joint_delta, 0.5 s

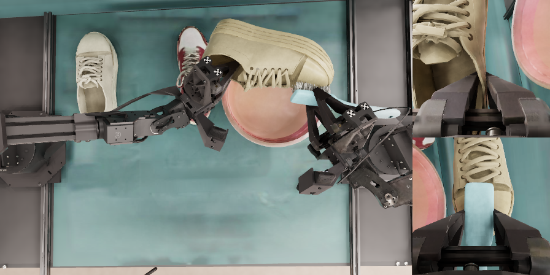R joints 27 -32 52 -75 81 34, 95 -215 277, 83 49 -28, 37 -10 92, 30. L joints 7 13 18 116 33 -48, 170 -70 219, 58 -78 -23, -29 7 -96, 4. Camera 4 -9 854, 3 0 -100, 0 -100 0

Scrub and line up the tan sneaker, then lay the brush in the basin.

R499517491492514516470 L499505503501501501496
